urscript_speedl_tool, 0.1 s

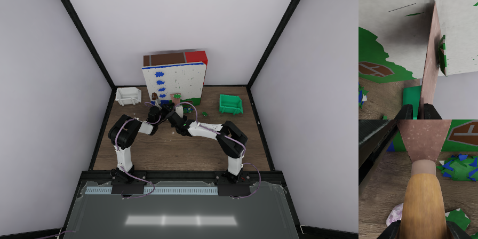R -16 836 532, -10 60 79, 99 0 13, 28. L -51 811 613, 60 12 79, 24 -97 -4, 7. Camera 958, -1 85 52, 100 1 0

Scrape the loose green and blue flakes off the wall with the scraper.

speedl(in_tool([-0.018, -0.016, -0.057, 0.00, 0.00, 0.00]), a=5) # right
rq_move(255) # right
speedl(in_tool([-0.025, 0.022, -0.049, 0.00, 0.00, 0.00]), a=5) # left
rq_move(243) # left
